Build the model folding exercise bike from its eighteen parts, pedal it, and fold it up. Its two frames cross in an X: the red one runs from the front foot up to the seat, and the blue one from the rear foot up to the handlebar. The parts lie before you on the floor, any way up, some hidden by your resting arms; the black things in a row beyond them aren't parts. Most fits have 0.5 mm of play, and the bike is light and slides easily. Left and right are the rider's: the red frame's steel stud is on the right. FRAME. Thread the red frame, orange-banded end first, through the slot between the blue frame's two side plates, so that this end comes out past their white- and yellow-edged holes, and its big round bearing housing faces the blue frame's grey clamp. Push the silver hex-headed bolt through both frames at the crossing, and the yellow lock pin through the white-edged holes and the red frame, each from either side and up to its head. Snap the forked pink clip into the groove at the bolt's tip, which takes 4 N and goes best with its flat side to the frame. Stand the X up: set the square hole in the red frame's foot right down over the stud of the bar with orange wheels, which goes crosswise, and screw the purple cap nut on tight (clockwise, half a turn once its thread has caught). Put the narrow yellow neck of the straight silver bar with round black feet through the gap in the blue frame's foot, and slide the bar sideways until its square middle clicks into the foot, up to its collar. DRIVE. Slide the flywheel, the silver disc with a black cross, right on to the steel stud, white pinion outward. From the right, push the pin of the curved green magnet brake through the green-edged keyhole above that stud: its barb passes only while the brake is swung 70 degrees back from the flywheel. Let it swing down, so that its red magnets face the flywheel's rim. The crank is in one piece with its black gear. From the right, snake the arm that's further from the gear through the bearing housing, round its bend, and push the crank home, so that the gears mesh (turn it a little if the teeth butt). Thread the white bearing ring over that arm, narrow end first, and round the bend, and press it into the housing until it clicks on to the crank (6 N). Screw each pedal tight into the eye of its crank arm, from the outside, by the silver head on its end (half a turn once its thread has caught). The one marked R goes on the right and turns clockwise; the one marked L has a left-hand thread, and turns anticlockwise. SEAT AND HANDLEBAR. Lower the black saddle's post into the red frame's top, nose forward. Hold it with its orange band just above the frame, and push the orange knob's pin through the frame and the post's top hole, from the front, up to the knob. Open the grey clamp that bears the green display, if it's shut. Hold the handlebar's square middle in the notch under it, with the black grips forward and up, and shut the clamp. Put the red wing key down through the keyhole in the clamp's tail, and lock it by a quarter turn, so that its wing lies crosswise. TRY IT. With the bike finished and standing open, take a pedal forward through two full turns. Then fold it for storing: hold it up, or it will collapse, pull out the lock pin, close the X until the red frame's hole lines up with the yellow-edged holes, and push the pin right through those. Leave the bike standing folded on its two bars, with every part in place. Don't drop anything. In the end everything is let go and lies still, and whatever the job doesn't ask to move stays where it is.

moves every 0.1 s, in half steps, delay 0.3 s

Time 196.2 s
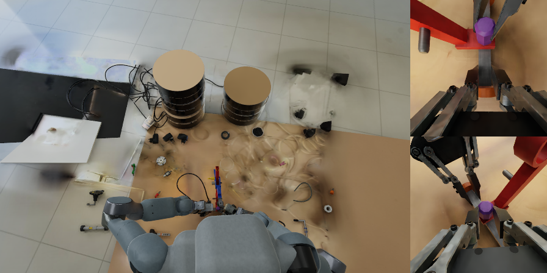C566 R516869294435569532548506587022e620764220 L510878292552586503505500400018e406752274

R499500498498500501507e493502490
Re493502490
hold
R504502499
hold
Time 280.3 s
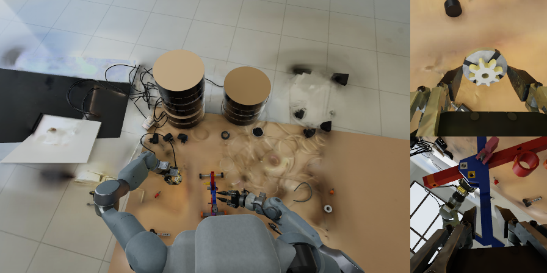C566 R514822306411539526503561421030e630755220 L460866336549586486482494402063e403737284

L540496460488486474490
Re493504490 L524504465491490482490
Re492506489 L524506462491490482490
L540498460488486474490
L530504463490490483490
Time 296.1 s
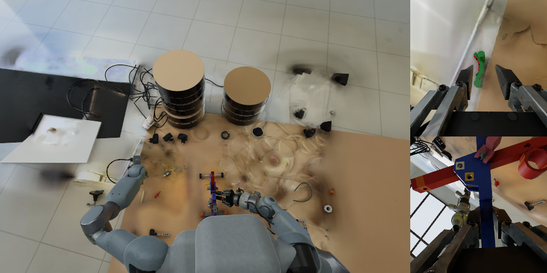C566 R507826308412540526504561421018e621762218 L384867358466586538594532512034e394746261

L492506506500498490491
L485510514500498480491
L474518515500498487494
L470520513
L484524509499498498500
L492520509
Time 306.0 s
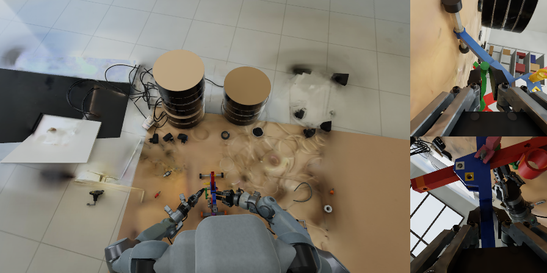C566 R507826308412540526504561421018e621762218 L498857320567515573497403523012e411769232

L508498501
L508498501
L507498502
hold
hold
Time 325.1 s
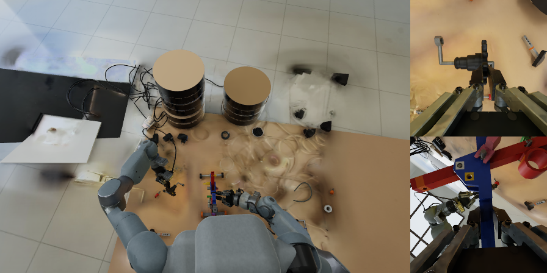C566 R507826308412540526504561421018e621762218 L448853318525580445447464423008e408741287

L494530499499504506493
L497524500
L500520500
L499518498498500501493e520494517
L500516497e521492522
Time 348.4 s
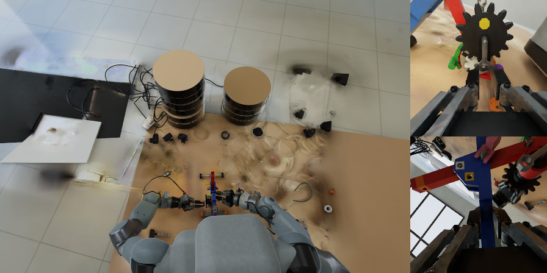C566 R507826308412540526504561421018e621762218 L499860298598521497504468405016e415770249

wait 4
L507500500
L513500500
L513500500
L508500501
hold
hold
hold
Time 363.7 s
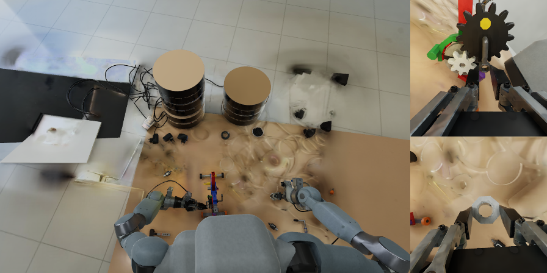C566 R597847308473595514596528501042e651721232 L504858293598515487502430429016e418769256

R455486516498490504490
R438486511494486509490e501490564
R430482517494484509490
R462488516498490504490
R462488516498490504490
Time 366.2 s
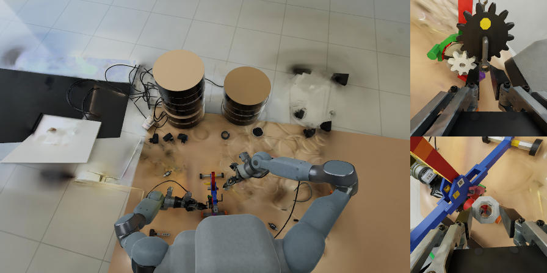C566 R527834319448582475574557535042e627715301 L504858293598515487502430429016e418769256

R494508495498498501490
R492506496
R489506496e477486522
R490508493498498501490e472480526
R496506495
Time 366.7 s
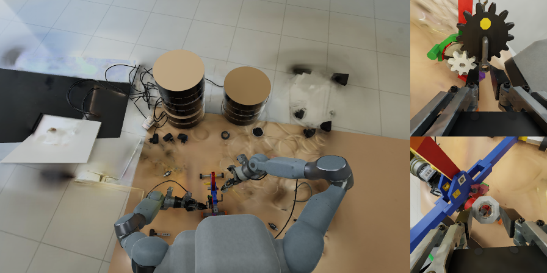C566 R524837317448581473573559536042e622713306 L504858293598515487502430429016e418769256

R500502503
R498498504e495492506
R498498504e495492506
R498498504
R498498504
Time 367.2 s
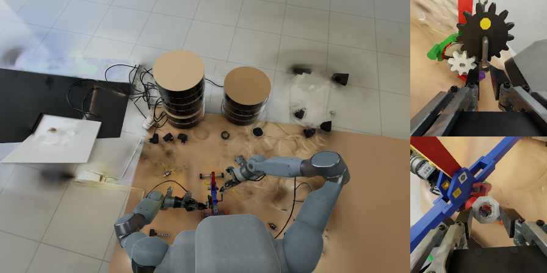C566 R523839315448581472572559536042e618711309 L504858293598515487502430429016e418769256

R498498504
R498496504
R498496504
R498498504
R498498504
R498498504
R498498504
R498498504
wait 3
R499500496503500500490
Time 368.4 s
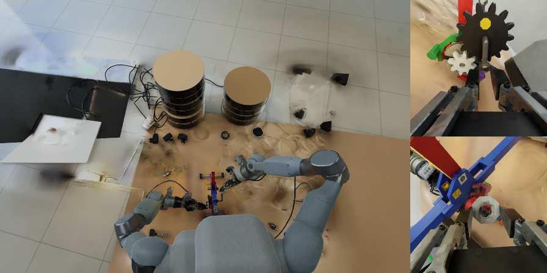C566 R522839315448581472572559536042e617710310 L504858293598515487502430429016e418769256

R498502491504498499490
R500506483e487486512
R500510480e481486514
R502516479
R498518477
R496518475
R498520474e483502510
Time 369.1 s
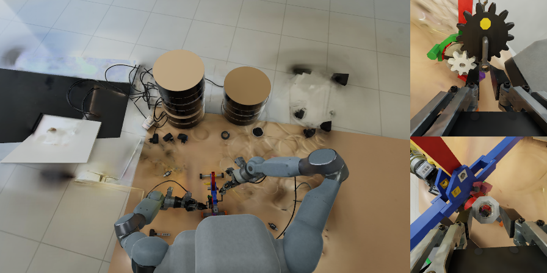C566 R522840314448581474572558538042e615708311 L504858293598515487502430429016e418769256

R498520471e480500513
R504516475
R502510486
R501510484
R502510483
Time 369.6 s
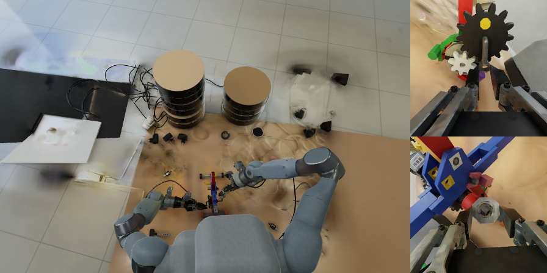C566 R521844310448581473572558538042e613710313 L503858293598515487502430429016e417769256

R504510485e490498507
R503506488e490496507
R504502492
hold
hold
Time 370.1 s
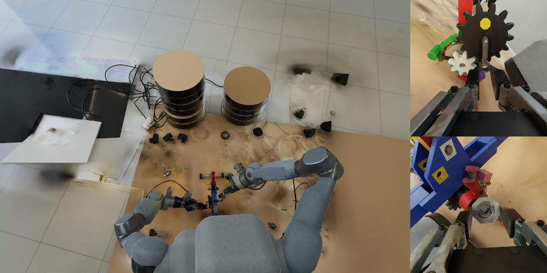C566 R522846307448581473572558538042e612710313 L503858293598515487502430429016e418769256

hold
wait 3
R500500500502502503490
R500502500504504505490
R503504498505508506490
R504504495506510508490
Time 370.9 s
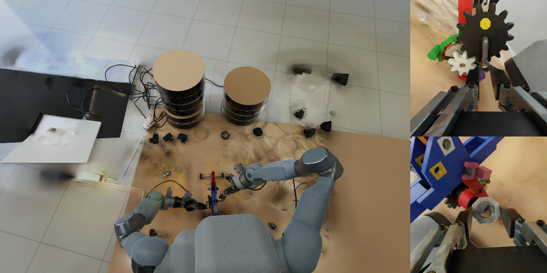C566 R522846307448581474572559538042e612710313 L503858293598515487502430429016e418769256

R504504492506510508490
R503504490507512510490
R503504490506514511490
R504506489503514510490
R504506492501512512490
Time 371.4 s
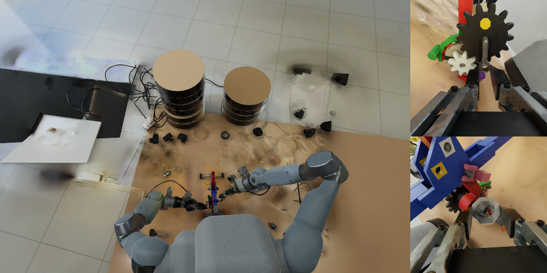C566 R521846308441579483570561537042e617712310 L503858293598515487502430429016e418769256

R504504492500514513490
R505506496500514513490
R504506499500514513490
R503506500500514513490
R504506499498514514490
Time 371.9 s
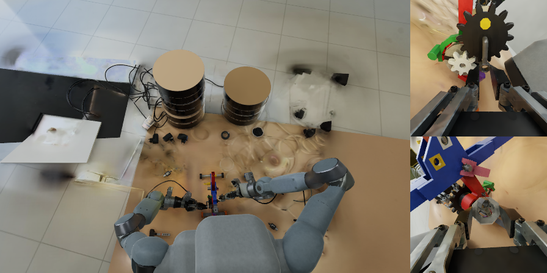C566 R521847306431572493567568530042e623716304 L503858293598515487502430429016e418769256

R502506499498514514490
R502506499500516513490
R500504500500516513490e517530470
R500504500500514513490e514530469
R500504500500512513490
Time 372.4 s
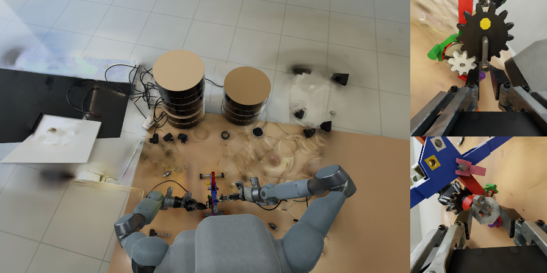C566 R522848305422562501561576522042e626722299 L503858293598515487502430429016e418769256

R500504500500512513490
R501502502499510508490
R501502502499508506490
R501500504
R501500504
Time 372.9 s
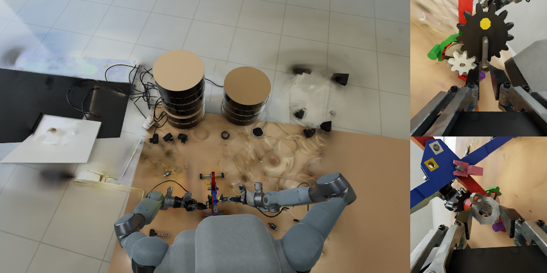C566 R521848305416553510554583515042e628728293 L503858293598515487502430429016e418769256

R502500506
R502500506
R502500506
R502500506
R502500506
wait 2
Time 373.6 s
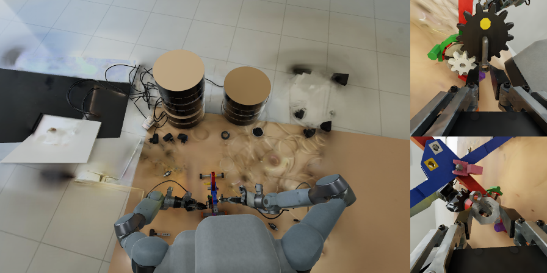C566 R521848305415552512553584513042e629730292 L503858293598515487502430429016e418769256

hold
R500500500500502503490
R500500500501504504490
R499502498500508507490
R499502498500510510490
R498502497500512513490
R498502497500514513490
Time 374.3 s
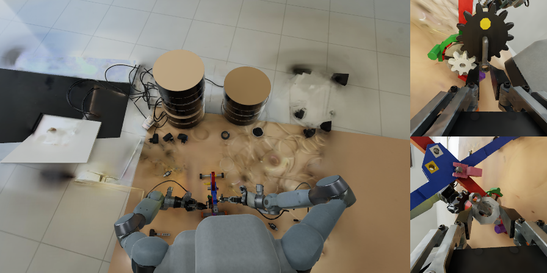C566 R522848305414550514551585512042e629731291 L503858294598515488502430429016e418769256

R498504497500512513490
R495504496500512513490
R495504496500512513490
R495502496500512513490
R495502496500512513490
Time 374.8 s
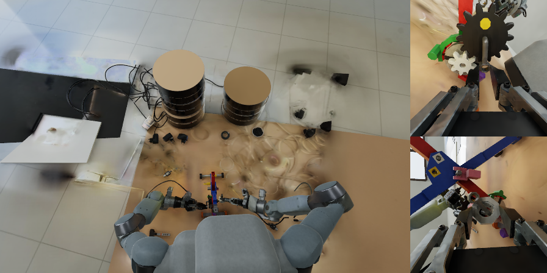C566 R522848305412540524542590506042e629737287 L503858294598515488502430429016e418769256

R495502496500512513490
R495502496500514513490
R495502496498514514490
R495502496498512514490
R495502496500512513490
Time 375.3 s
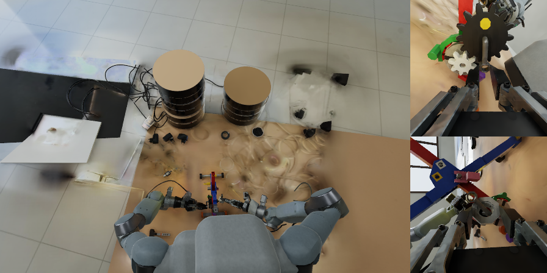C566 R521849305411530535532595502042e627745282 L503858294598515488502430429016e418769256

R495504496501512514490e488536467
R495504496501514514490
R495504496500514513490
R496504495498512511490
R496506495500512513490
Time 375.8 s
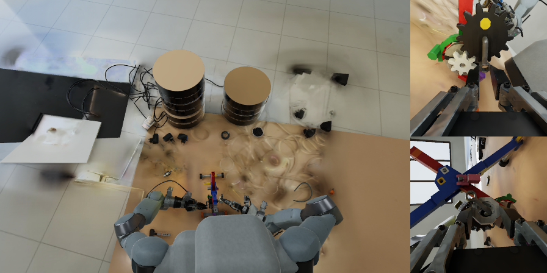C566 R521849305413518545519598498042e624753275 L503858294598515488502430429016e418769256

R496506495498512514490
R497506492498512511490
R498506494499510508490
R497506492499506508490
R498506494499506506490e494518465
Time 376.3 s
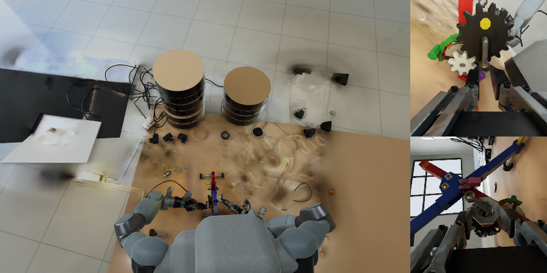C566 R521849305417508556507600496042e620761268 L503858294598515487502430429016e418769256

R499506496e500510470
R500504497
hold
R498502497
R498502497
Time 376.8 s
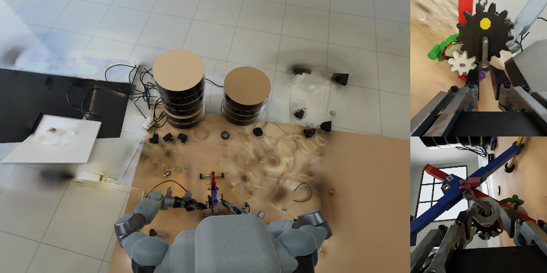C566 R520849304420503560501600496042e618765263 L503858293598515487502430429016e418769256

R498502497
R498502497
R498502497
R498502497
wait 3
R499500506 L499500508
R500500513 L499500516
R498500517 L499500518
R500500517 L498500521
R499500518 L498500521
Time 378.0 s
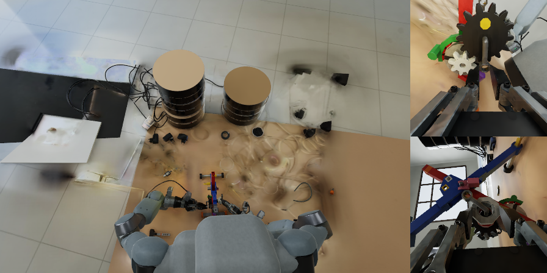C566 R520849305420504560502600495042e618765263 L503858294598515487502430429016e418769257

R500500520e501502492 L498500521
R499500516e502504489 L498500517
R503500510 L498500511
L499500506e497494510
L501500504e496494511
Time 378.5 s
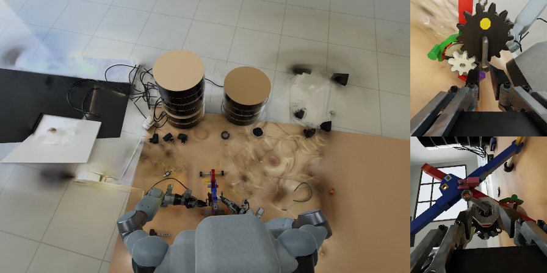C566 R520849308420504560502600496042e618764263 L503858297598515487501430429016e420770259

hold
hold
L498500504
L498500504
L498500504
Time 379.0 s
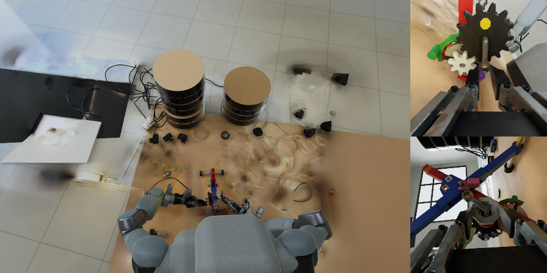C566 R520849309420504560502600496042e618765262 L503858298598515487502430429016e420769261

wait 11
R499500498500506497490
R499500498499514496490
R495498496499510498490
R495496496
R494498502
R494498502
